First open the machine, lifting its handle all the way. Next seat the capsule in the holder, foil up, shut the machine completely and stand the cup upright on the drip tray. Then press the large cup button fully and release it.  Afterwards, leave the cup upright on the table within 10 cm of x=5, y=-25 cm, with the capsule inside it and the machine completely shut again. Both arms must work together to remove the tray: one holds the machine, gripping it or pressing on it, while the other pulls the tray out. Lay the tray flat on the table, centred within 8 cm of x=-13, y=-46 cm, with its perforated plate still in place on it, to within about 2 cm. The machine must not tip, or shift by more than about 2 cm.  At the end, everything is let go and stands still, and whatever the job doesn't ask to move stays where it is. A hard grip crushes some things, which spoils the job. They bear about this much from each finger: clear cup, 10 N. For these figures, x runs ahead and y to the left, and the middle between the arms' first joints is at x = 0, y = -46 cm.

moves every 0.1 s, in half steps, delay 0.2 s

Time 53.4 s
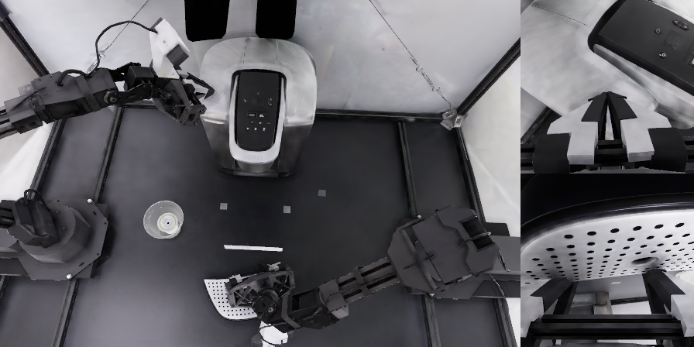C564 R497717288472578555405487471061 L479646362571556543551500414000

R513432513 L477456491500500502540
R531398512 L455444482502498498540
R561394509 L430438474504496494540
R582408502 L418448466504496494531
R574436496 L424468468502496496518
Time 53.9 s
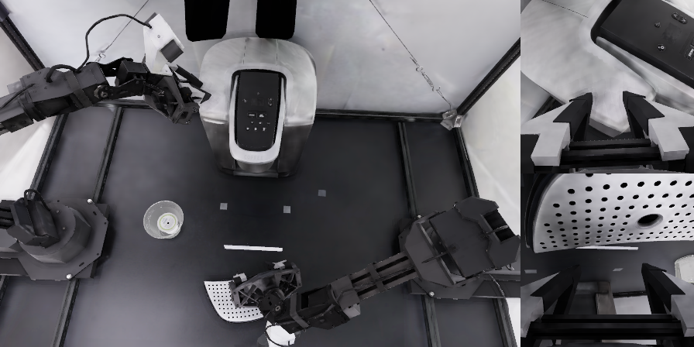C564 R503705288472579555405486472061 L472641360569559543552501415043

R556452497 L436478473502498496507
R530474502 L463486486
R512484505 L484492495
R502494506 L498494496
R500496506 L500494498
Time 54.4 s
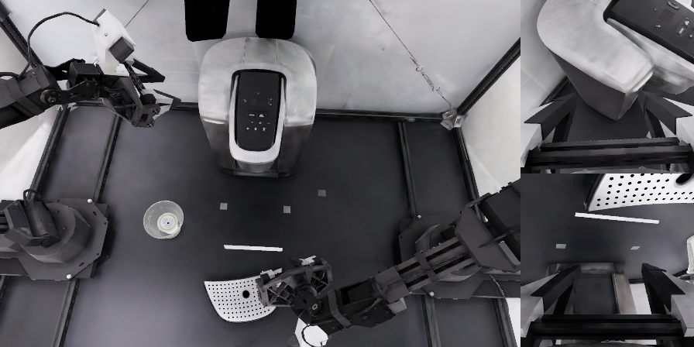C564 R514697287472579555405486471061 L460637355569557545554500416060

R498494506 L502492496
R498494504 L502494498
R498494504 L502496498
R496494502
R498496502
R496496500
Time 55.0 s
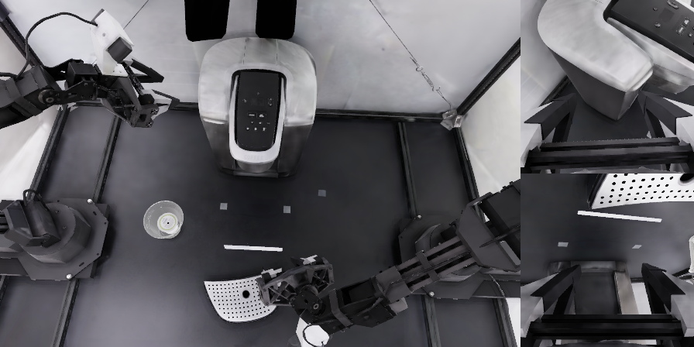C564 R514696288472579555405487471061 L460636355569557545554500416060

hold
hold
hold
hold
hold
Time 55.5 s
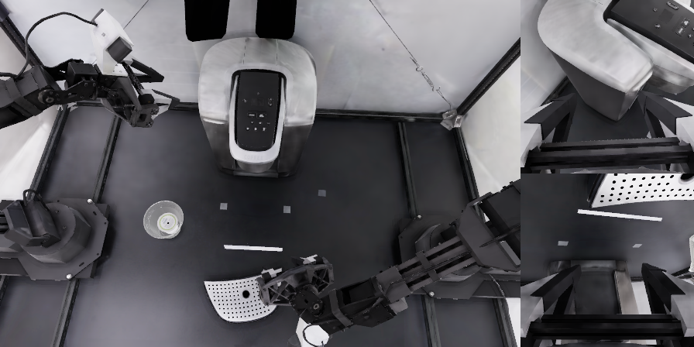C564 R514696288472578556405487471061 L460636355569557545554500416060

hold
hold
hold
hold
hold
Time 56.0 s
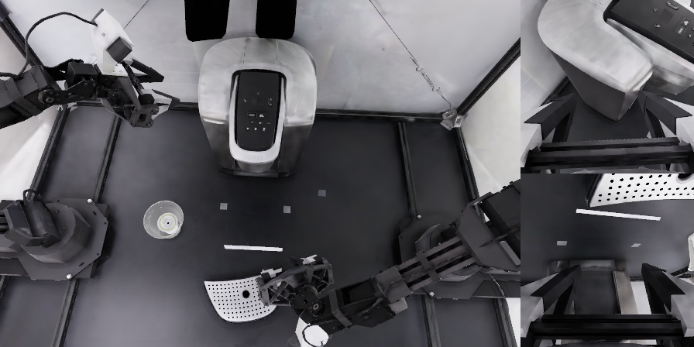C564 R514696288472578555405487471061 L460636355569557545554500416060

hold
hold
hold
hold
hold
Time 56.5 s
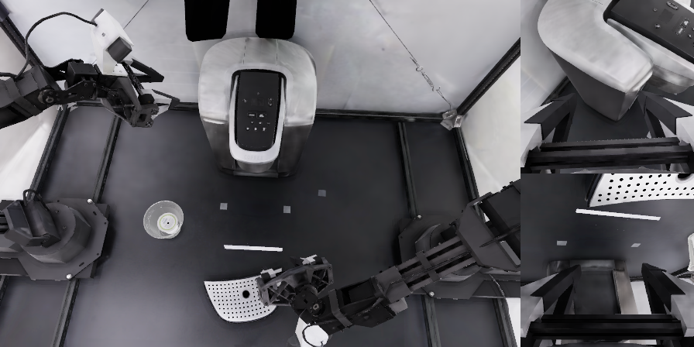C564 R514696288472578555405487471061 L460636355569557545554500416060

done
